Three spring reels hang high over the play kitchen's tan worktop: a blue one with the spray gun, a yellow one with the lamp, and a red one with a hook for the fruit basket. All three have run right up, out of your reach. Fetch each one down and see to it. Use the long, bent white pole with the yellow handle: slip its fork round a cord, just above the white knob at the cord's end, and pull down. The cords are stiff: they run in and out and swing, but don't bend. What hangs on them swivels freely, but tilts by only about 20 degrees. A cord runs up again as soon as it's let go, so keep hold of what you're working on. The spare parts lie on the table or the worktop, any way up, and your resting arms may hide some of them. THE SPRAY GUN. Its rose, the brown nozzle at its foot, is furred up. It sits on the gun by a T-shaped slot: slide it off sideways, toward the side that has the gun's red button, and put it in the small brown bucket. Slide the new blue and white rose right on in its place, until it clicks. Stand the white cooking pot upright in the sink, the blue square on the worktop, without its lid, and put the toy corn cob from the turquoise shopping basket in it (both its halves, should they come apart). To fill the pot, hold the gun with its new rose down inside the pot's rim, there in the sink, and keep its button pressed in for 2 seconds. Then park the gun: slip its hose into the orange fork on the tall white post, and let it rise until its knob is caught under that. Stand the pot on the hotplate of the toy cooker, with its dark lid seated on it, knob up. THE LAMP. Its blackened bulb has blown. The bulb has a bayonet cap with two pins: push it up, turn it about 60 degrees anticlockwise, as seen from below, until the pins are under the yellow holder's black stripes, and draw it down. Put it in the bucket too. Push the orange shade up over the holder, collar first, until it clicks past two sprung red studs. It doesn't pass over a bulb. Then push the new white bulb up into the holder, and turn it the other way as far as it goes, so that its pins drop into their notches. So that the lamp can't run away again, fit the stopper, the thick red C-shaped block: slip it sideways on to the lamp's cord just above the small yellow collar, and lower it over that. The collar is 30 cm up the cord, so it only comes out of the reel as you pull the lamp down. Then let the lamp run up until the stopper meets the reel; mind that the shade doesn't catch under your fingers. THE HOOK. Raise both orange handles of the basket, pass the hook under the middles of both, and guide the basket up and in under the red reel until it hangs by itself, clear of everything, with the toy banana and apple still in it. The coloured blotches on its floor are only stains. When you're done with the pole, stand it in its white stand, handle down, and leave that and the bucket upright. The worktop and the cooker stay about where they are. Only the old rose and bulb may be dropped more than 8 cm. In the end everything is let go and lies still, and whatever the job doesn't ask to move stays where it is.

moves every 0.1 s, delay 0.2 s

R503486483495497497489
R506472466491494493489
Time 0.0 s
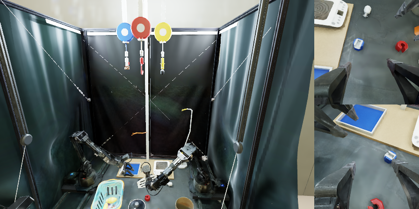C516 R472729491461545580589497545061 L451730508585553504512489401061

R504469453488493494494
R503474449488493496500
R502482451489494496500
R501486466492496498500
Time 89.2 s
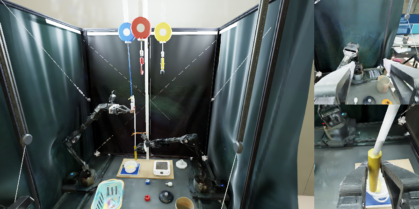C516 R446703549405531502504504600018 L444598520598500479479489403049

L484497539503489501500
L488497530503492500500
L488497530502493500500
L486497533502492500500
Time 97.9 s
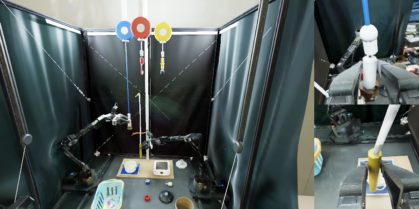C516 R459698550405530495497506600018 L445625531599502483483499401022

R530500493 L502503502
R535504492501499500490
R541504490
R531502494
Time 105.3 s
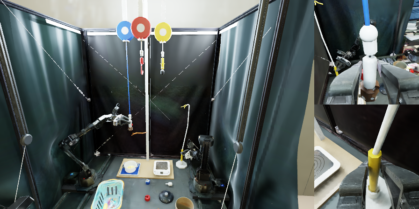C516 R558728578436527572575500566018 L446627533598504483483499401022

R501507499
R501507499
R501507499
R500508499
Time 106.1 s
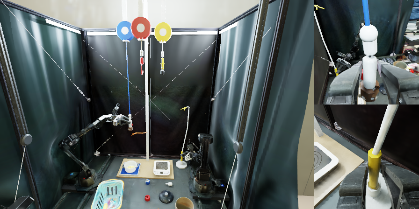C516 R558733578436527572575500567018 L446627533598504483483499401022

R500504499
hold
hold
hold
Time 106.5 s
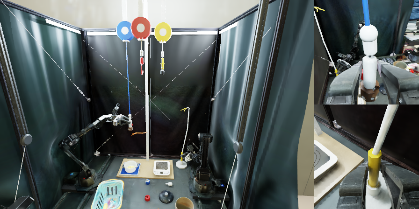C516 R558735578436527572575500566018 L446627533598504483483499401022

hold
hold
hold
hold
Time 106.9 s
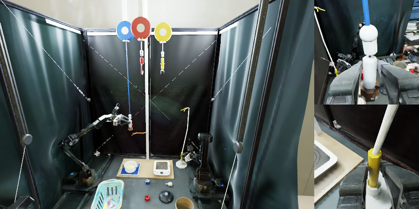C516 R558735578436527572575500566018 L446627533598504483483499401022

R500500499501500500532
R500500499500500500532
R500500499500500500526
R501500500500500500507
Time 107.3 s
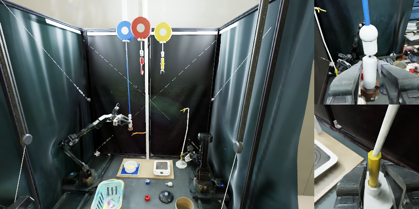C516 R558735578436526572574499567032 L446627533598504483483499401022

hold
hold
hold
hold
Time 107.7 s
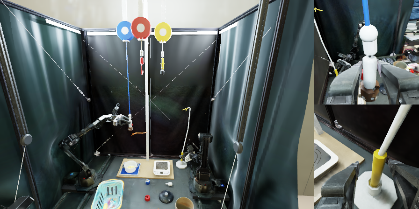C516 R558735578435526572574499567049 L446627533598504483483499401021

hold
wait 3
R507498493 L509511502500504500490
R513495487 L519522505499507500490
R519493482 L526531508498510500490
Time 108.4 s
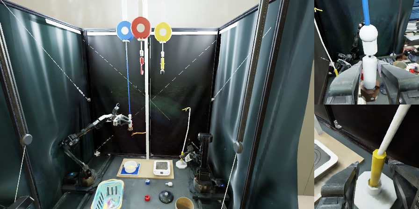C516 R558735578435526572574499567049 L446627533598504482482499402021

R512495487 L520526505497507501490
R512495486 L519526503497508501490
R512494483 L522529503498509501490
R518493481 L527535504497511502490
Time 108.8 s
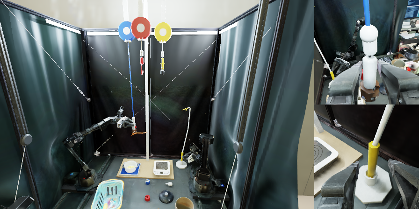C516 R564733573436526572575499567049 L453634535597503474474499403021

R512496486 L519526502498508502490
R506491483500496501507 L519525501498508501490
R503485478500492502507 L521525502499509500490
R505480474500491502500 L525529504499511500490
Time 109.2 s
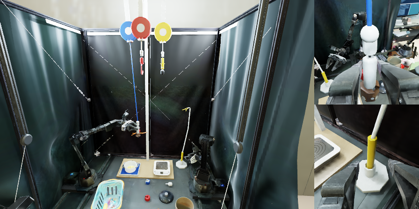C516 R568730567436526572574499567050 L461644537593504465465496406021

R504487482500494501500 L517520501499508500490
R493483486501493501500 L517519501499508500490
R483477486501490502500 L521521502499510499490
R478471485502488502500 L525526503499511500490
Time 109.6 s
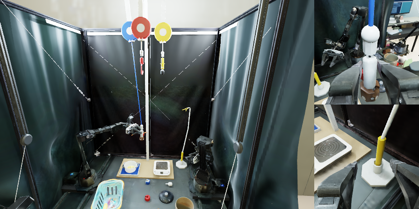C516 R569725559429525566569501573055 L469653539590504456456494410021

R484479490502491501500 L517518500500508500490
R481479492502491501500 L507507497500504499490
R476477492501490502500 L500499496
R469472491502488503500 L499496496
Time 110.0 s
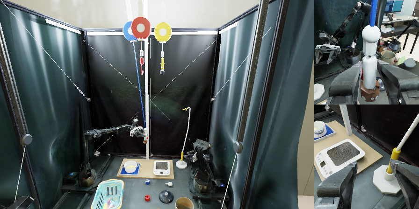C516 R563717555422522559561502579055 L476662540585504447448492415021

R479480495502492502500 L499496496
R478479497502492502500 L498496495
R475476498502491502500 L498497496
R467473495502489503500 L498496496
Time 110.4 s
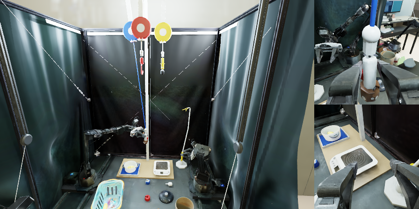C516 R554710552415520550551503586055 L476662540585504447447492415021

R478481498502493502500 L498497497
R477480499502493502500 L499498498
R474477500501492503500 L498497498
R466473497502489503500 L499498499
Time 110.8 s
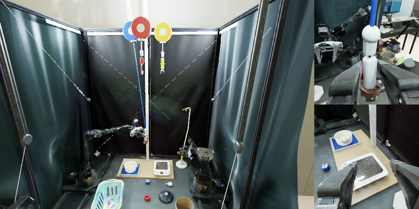C516 R545704549410518540541503591055 L476661540584503446447493416021

R476480499502493503500
R476480501502493503500
R471478501501492503500
R463475498501489503500
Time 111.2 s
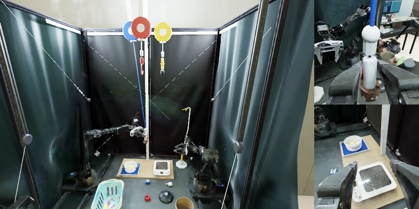C516 R536697548406515531531502595055 L476661539584503446447493416021

R474481499501493503500
R474481500501493503500
R470478501501493504500
R462475498501489504500
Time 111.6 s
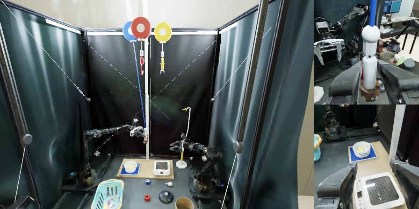C516 R526692546403512521521501598055 L476661539584503446447493416021

R473481499501493503500
R473482500501493503500
R468481500501492503500
R460478497501489504500
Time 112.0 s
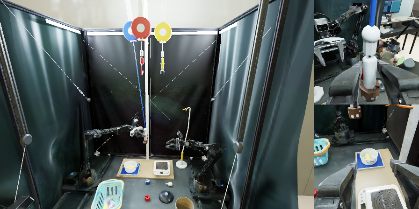C516 R516686545401509511511501599055 L476661539584503446447493416021

R472483498500493503500
R471483498500493503500
R467482498501492503500
R461481495501490504500
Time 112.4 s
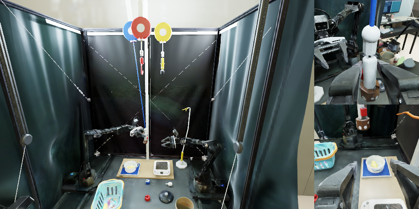C516 R506682544400507500500500600055 L476661539584503446447493416021

R471484496501493503500
R475487498501494503500
R477489499501495503500
R477489497501495503500
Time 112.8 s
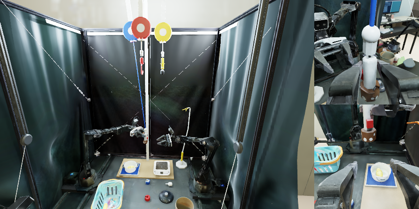C516 R496678543401505490490500600055 L476661539584503446447493416021

R480490496501495503500
R483490497501496503500
R485491497501497503500
R487490497502497503500
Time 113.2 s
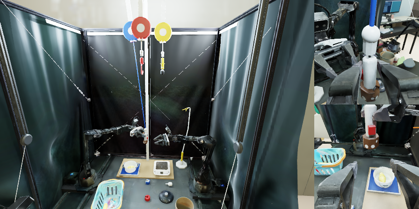C516 R490677543401504485485500599055 L476661539584503446447493416021

R487491498502497502500
R488491498501498502500
R488491497501497502500
R491492498
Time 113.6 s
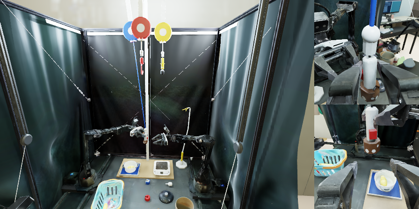C516 R487676542402503482482499598055 L476661539584503446447493416021

R493493499
R495493498
R496493498
R496493498
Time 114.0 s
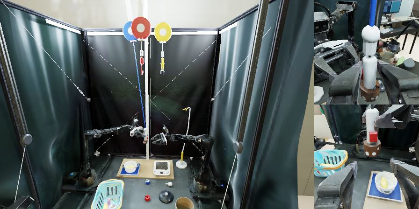C516 R485676542402502480480499598055 L476661539584503446447493416021

R496493498
R497494499
R498496501
R499498500
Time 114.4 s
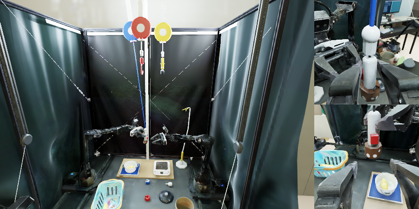C516 R484675541402502479479498598055 L476661539584503446447493416021

hold
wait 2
R490506499499498502500
R482510498498495504500
R481511497498494504500
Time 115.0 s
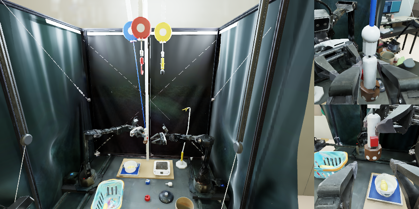C516 R484674542402501480480498598055 L476661539584503446447493416021

R483505496498496503500
R485501496
R486499495
R489499496
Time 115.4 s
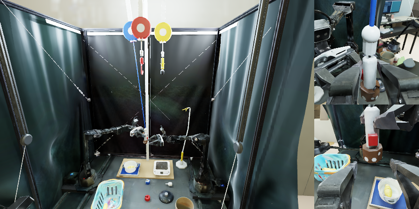C516 R477677541403497475475501597055 L476661539584503446447493416021

R491498497
R494499498
R494499498
R493499498
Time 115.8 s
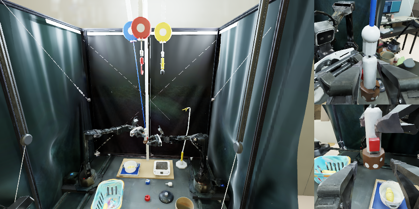C516 R473677540403496474474501597055 L476661539584503446447493416021

R492498498
R494499498
R497498499
hold
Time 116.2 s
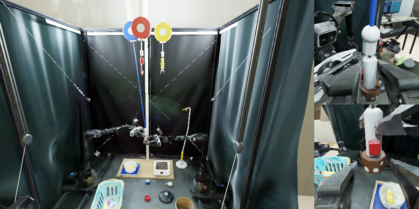C516 R471677539403496474474501597055 L476661539584503446447493416021

R500499499501500501460
R500499499501500501460
R501499499501500501460
R501500499501500500464
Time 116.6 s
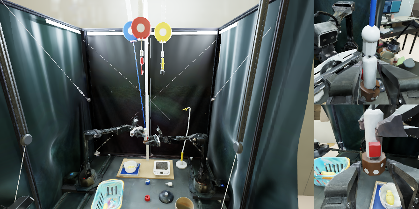C516 R470677539403496474474501597039 L476661539584503446447493416021

R501500499501500500464
R501500499501500500464
hold
hold
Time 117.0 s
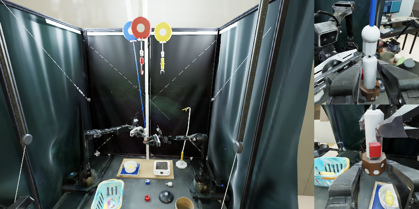C516 R470677539403496475474500597036 L476661539584503446447493416021

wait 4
R504500501
R507500502
R510500503
R511500506
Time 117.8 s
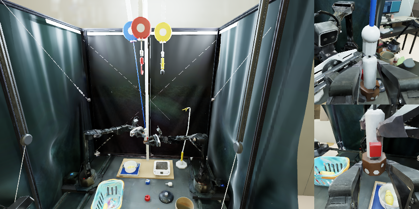C516 R471677539403496474474499597036 L476661539584503446446493416021

R514500507
R516501508 L499501502
R520501510
R520501510
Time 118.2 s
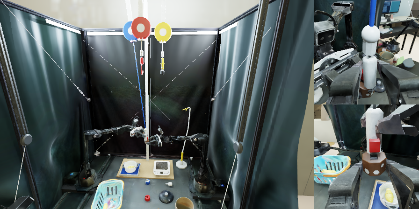C516 R474677539404496474474499596036 L476661538584503446446493416021

R515501508
R511505507
R509508505
R508509506
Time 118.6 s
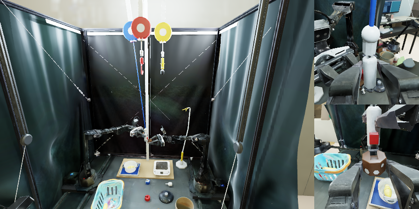C516 R480678541404496474474499596036 L476661539584503446446493416021

R507509506
R506509506
R506509507
R506511508
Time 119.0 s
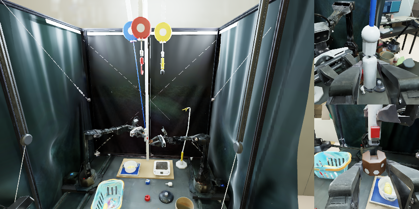C516 R482680541404496473473498596036 L476661539584503446446493416021

R505509507
R502507506
R501506506
R501505506
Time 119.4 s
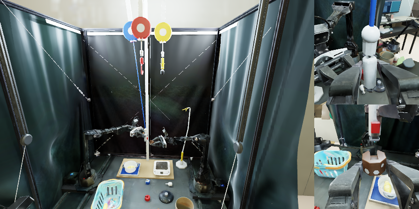C516 R483681541404496473473498596036 L476661539584503446446493416021

R501505506
R501505506
R500505505
R500503503
hold
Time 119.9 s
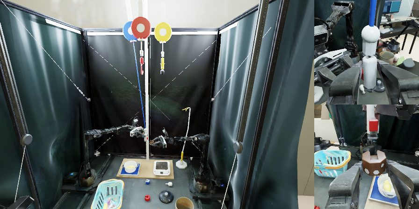C516 R484682542404496474474499597036 L476661539584503446446493416021

hold
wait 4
R515487490501494499490
R529474480503488498490
R535474471505486498490
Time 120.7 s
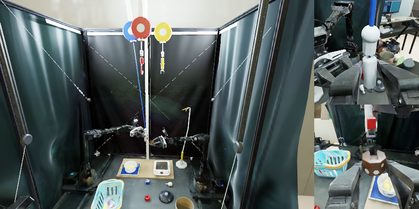C516 R484683542404496473473500596036 L476661539584503446446493416021

R532481467506487499490
R528488464505488499490
R518494474503492498490
R518498474503492498490
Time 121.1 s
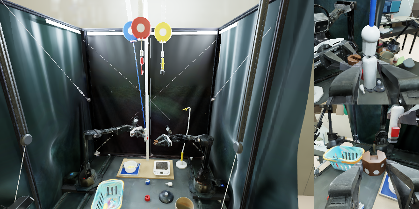C516 R494676533409500459459497591036 L476661539584503446446493416021

R520501470503491498490
R524502464503489497490
R517501474502492498490
R516503474502492498490
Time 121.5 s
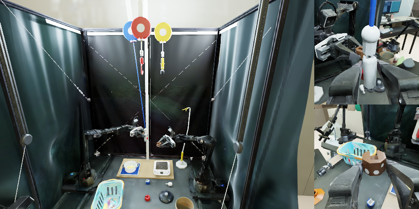C516 R501676523413503450450495586036 L476661539584503446446493416021

R519505470503491498490
R522506464504490497490
R515504474503492498490
R515506471502491498490
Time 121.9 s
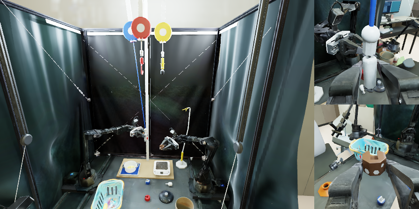C516 R507677513419506442442494581036 L476661539584503446446493416021

R518508467502490498490
R521509461503488498490
R515507472502491498490
R515508472503491498490
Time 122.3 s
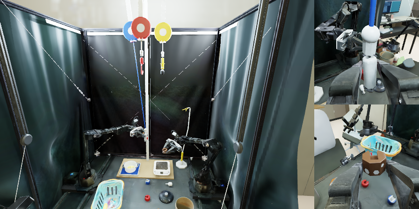C516 R513678503425510435434493575036 L476661539584503446446493416021

R517510468503490498490
R521512461503488497490
R515509472502491498490
R514510473502491498490
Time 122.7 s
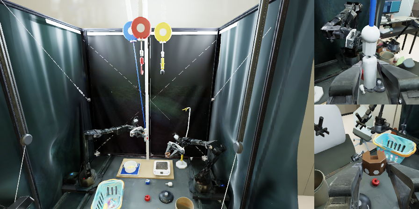C516 R518681493432513428427492567036 L476661539584503446446493416021

R517512470502490497490
R520514463503488497490
R515510473502491498490
R514511474502492498490
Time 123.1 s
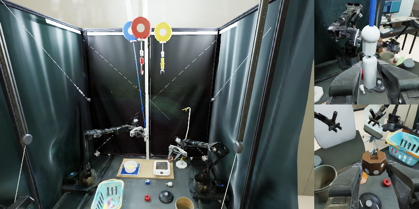C516 R524684483440517421420492559036 L476661539584503446446493416021

R516514471502491497490
R520517464503488497490
R514512475502491497490
R514513476502492497490
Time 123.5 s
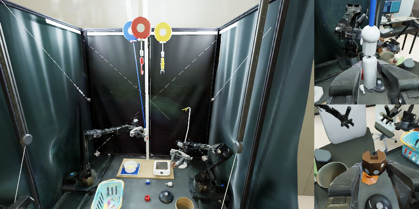C516 R529688473449520416414492550036 L476661539584503446446493416021

R515516472503491497490
R519519465503489496490
R514513475502492497490
R514514476502492497490
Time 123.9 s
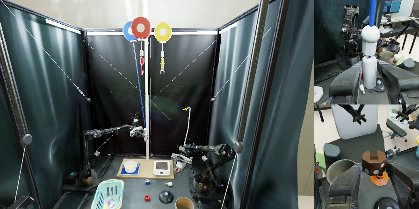C516 R534692463459524412409491541036 L476661539584503446446493416021

R514518474502491497490
R519522467503488496490
R513515476502492497490
R512517477502492497490
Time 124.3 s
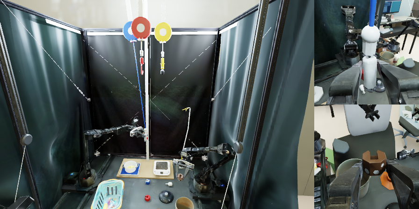C516 R539697454468528409405493531036 L476661539584503446446493416021

R512522476502492497490
R516525472502490497490
R512519479502492497490
R509518485502493497490
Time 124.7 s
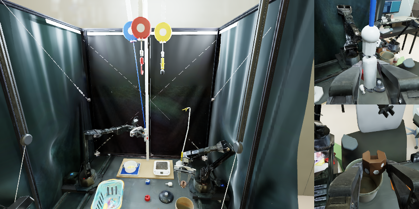C516 R543703445478531407402494521036 L476661539584503446446493416021

R506519488502494497490
R506520490502494497490
R506517491501495498490
R505514493501496498490
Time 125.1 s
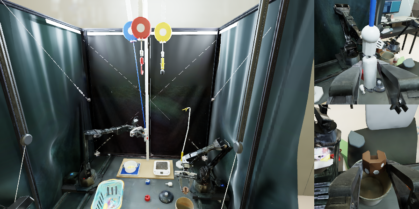C516 R546709440486533407401495513036 L476661539584503446446493416021

R504512493501497498490
R504510494501497498490
R504510494501496498490
R504510495501496498490
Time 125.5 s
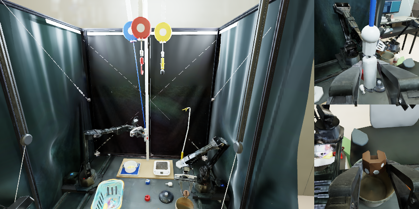C516 R547714438490534406401496509036 L476661539584503446446493416021

R505510495501497498490
R504507496
R503504497
R503503498
